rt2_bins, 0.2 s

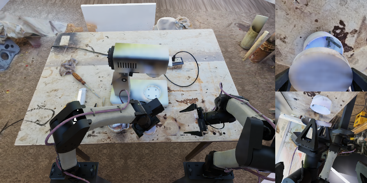R 186 -201 154, 3 89 -45, -95 -12 -30, 89. L 194 -38 71, 12 -21 -97, 55 -80 24, 71. Camera -107 -3 856, 55 2 -84, 0 -100 -2

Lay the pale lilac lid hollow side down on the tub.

0 128 128 128 128 128 128 0 128 128 128 129 128 128 81
